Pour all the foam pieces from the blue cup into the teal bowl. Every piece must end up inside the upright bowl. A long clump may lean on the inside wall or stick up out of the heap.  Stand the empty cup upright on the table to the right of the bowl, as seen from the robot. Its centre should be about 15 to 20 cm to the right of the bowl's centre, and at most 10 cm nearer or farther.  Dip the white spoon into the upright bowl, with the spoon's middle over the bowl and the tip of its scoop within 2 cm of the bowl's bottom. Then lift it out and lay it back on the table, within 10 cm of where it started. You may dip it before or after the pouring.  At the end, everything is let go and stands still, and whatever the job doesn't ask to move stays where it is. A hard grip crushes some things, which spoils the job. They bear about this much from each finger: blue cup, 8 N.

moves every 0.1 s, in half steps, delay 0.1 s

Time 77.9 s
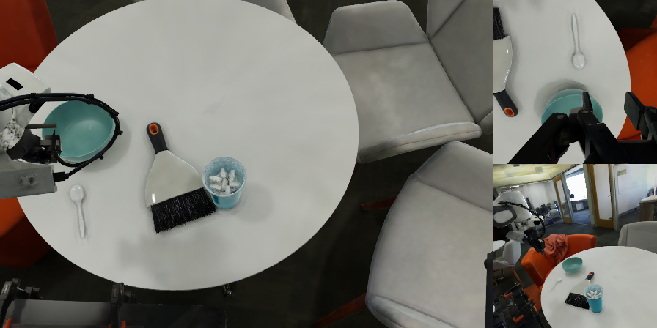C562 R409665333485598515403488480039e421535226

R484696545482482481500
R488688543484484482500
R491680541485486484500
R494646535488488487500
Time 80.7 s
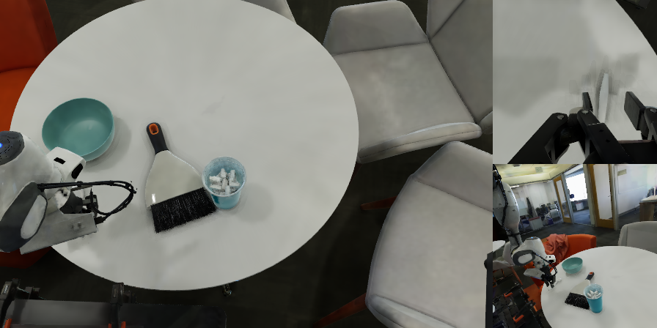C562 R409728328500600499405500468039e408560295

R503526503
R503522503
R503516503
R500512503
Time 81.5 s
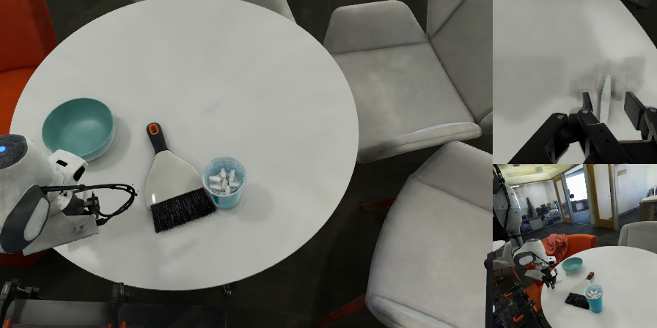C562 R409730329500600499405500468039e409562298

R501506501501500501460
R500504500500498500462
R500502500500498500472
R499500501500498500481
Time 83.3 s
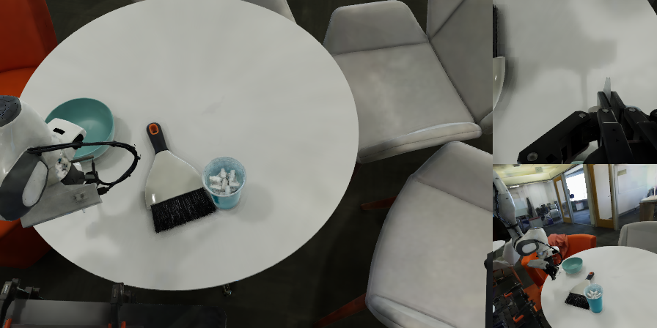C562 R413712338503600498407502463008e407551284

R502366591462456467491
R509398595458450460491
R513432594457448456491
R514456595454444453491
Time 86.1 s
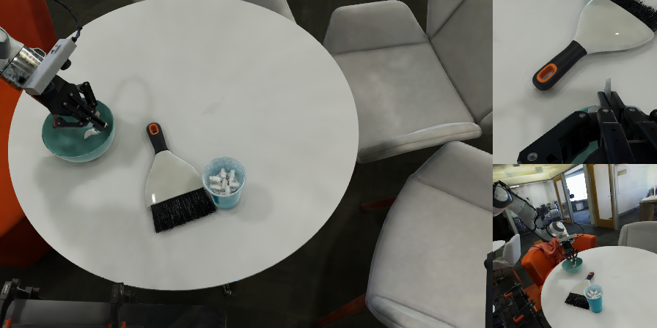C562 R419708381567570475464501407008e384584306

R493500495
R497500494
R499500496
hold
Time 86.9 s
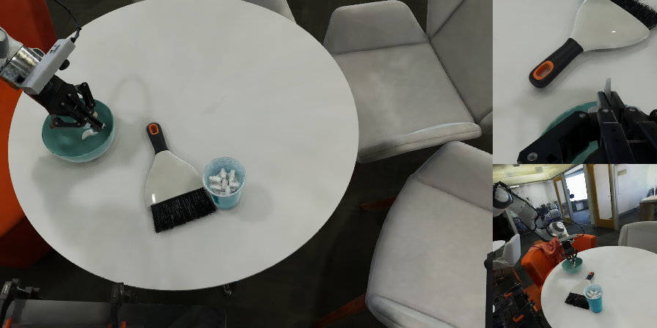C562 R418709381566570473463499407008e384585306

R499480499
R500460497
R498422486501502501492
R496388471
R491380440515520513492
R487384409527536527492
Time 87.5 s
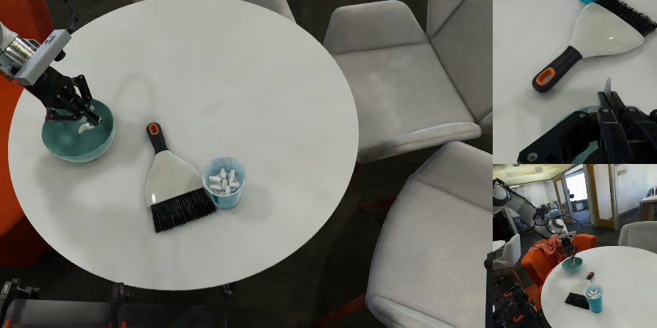C562 R418701381565570472462499408008e386579303

R487418385537550534492
R484450376545558540492
R484486373549560542492
R484508373550562543492
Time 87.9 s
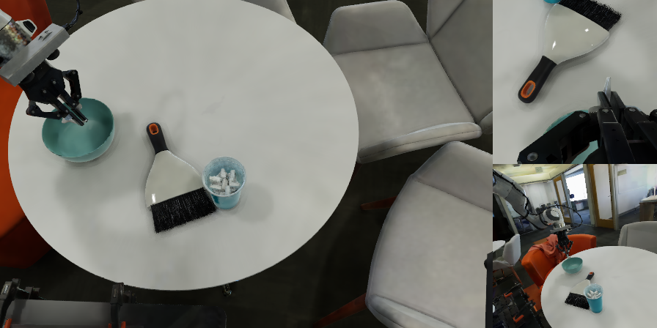C562 R415689371547584471441505419008e393562293

R482528370550564543492
R480538369550566543492
R478558363549564542492
R475572357548564540492
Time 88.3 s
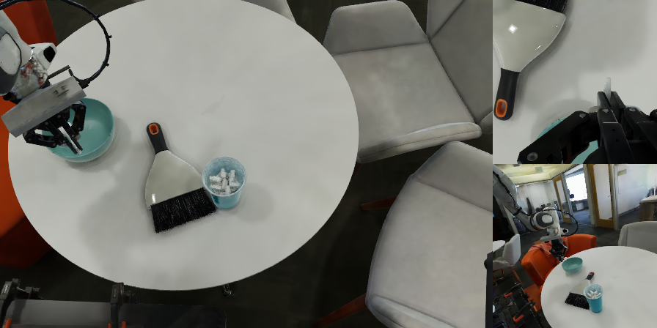C562 R414695356519596482418506443008e402550282

R475594360535550530492
R478610366526536520492
R485610395517518509492
R495610423511508503492
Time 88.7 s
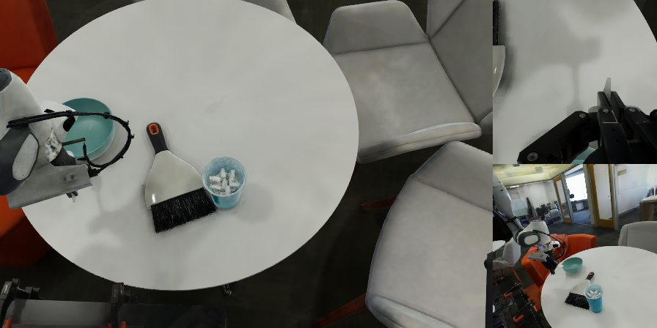C562 R409710338500600495406498466008e407548281

R503592453507502499492
R505576473
R506554486
R503538497
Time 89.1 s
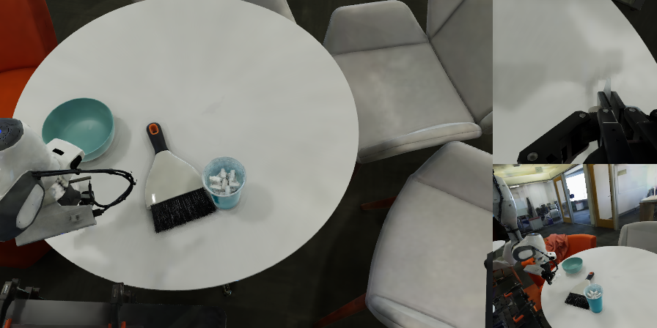C562 R409723330499600497405498469008e409555291

R503526500506498497492
R504518502506498497492
R503514500504498499492
R503514500
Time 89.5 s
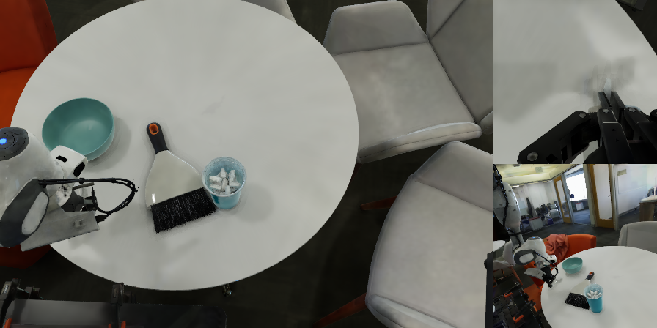C562 R409728329499600497405498469008e409560296

R504514502507498499492
R506514500507498499492
R506510500506498497492
R504506499
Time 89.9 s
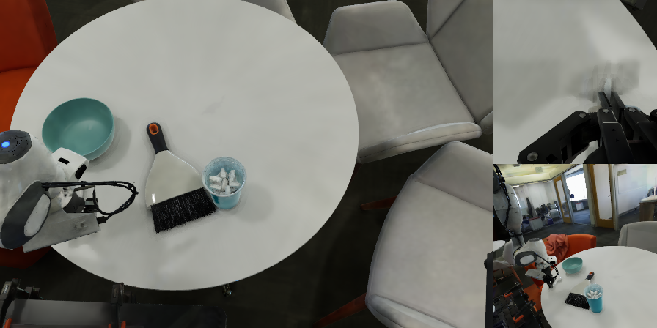C562 R408731329499600497405498469008e410562297

R504500499
R504498499
R504498499
R504498499
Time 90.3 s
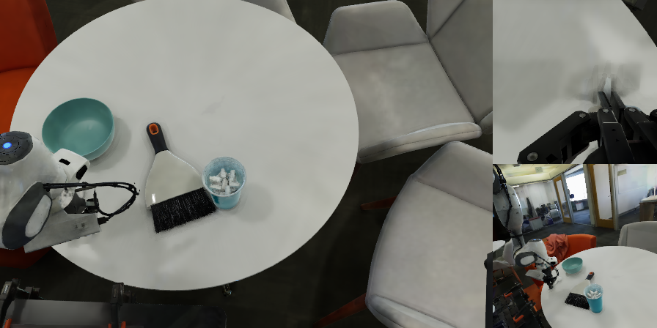C562 R408731329499600497405498469008e410563298

R504498496504498499520
R503496494503498500520
R502496493501500499519
R500496494500500500511
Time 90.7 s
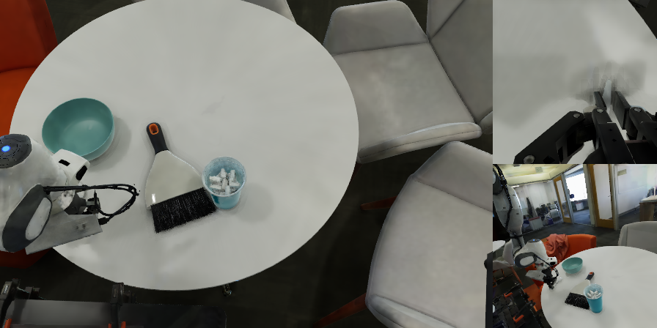C562 R409731329500600499405499468021e410563299

R500496497
R500496500
R500496500
R500496500
R500496500
R500496500
R500496500
R500496500
R500496500
hold
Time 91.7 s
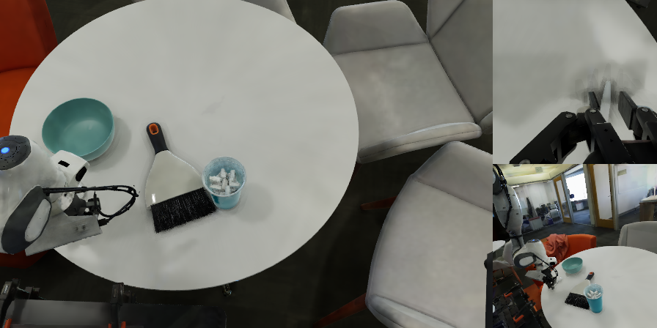C562 R409731329500600499405500468027e410563298

hold
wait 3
R501482499
R501462499
R513426499497502503500
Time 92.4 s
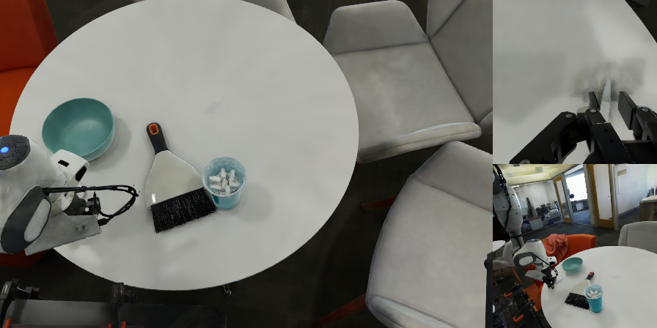C562 R409730329500600500405500468027e410562297

R526396498496506504500
R557370500490520509540
R581352497484532518540
R605358496478546526540
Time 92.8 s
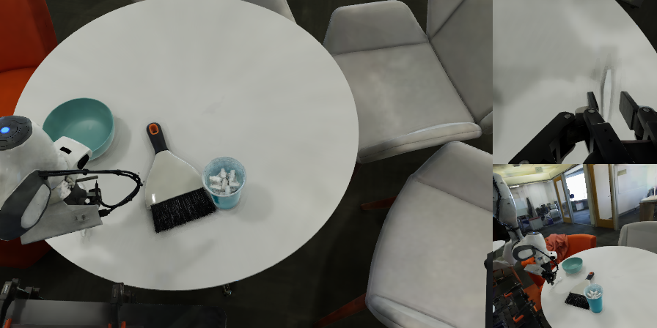C562 R413718330497600496404496473034e413552287

R622368497473556533540
R627392503470562535540
R626414510469564537531
R621440517467566535523
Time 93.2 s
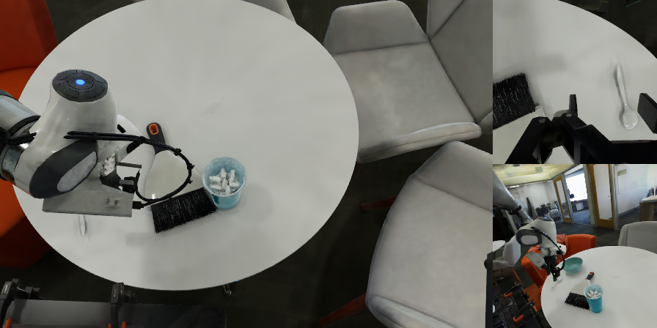C562 R431698328478597486403478504069e422542270

R618458519464566535514
R619474521462568532505
R622488524457568534500
R625502524455568533500
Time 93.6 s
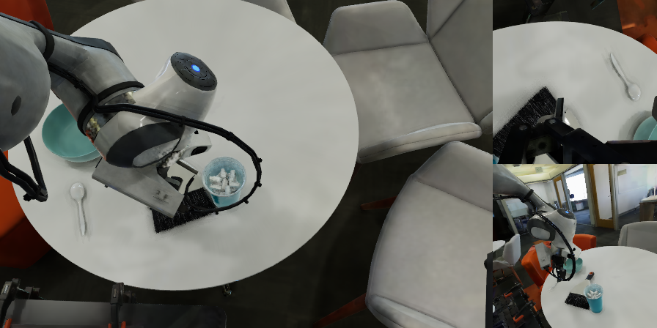C562 R447687329453587485416461538087e431544269

R629510526455568533500
R631518524453568535500
R632524523453568535500
R632530520452568536500
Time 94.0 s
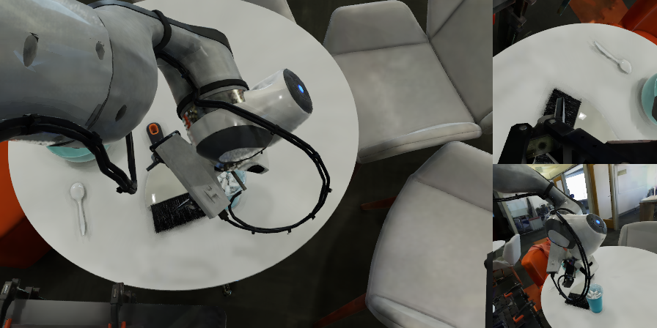C562 R461684331435575491439456566087e441550277

R632534520450566537500
R631542519450564537500
R628548518449564539500
R625560518449564539500
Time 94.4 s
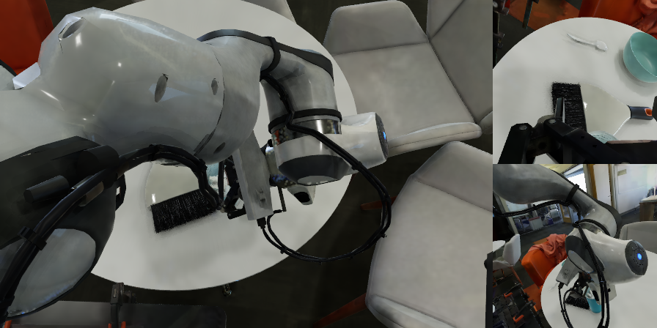C562 R481683334419558508481461590087e458566282

R622570515447562540500
R618590517447562540500
R611606518449560542500
R583630519455548536500
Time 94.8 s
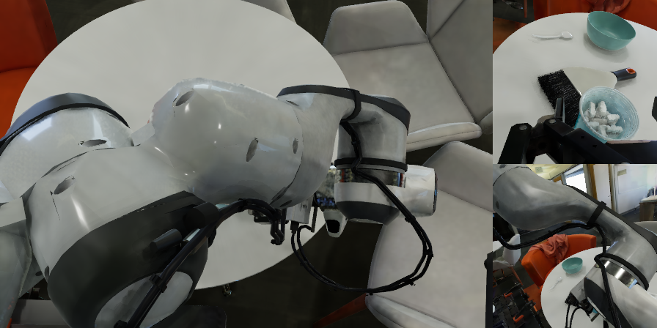C562 R499688337415544529520477595087e472582282

R557646521460536531500
R523638517469520523500
R501622516474508516500
R494588508478500509500
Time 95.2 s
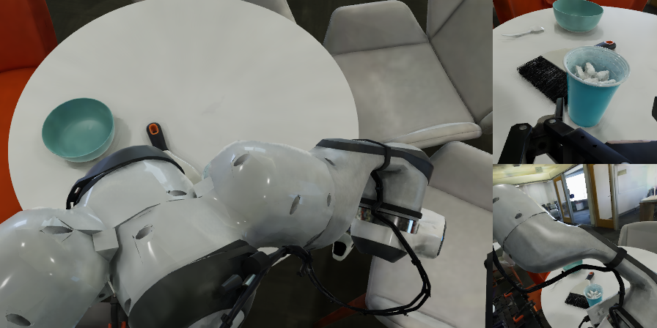C562 R507703340417536542541490591087e481599280

R496560504481498506500
R500540500481498503500
R503532494481500503500
R500532492481500503500
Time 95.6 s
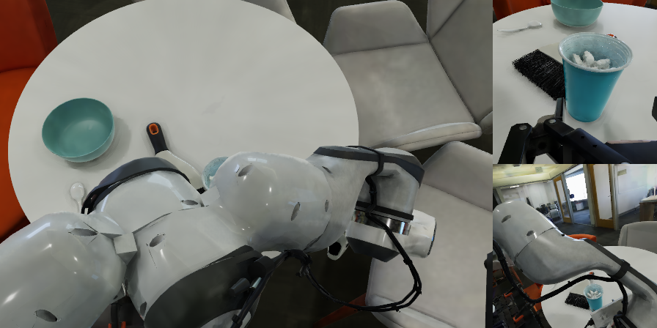C562 R507708342416535541541492591087e482606281

R498534489483500505500
R495534488484500504500
R496528487487498504500
R498518489490498501500
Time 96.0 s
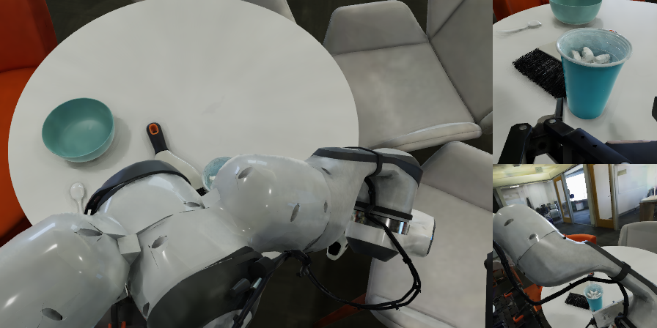C562 R507711342416536541542497591087e482608281

R500506492494496500500
R500498494
R499494496
R497494497
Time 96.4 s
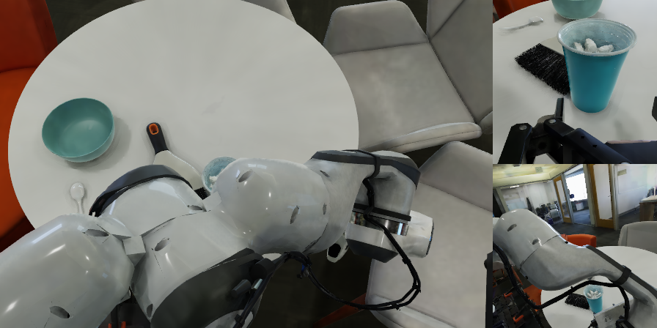C562 R507713341416537539542500591087e482610281

R494496497
R496498498
R496498498
R497498500
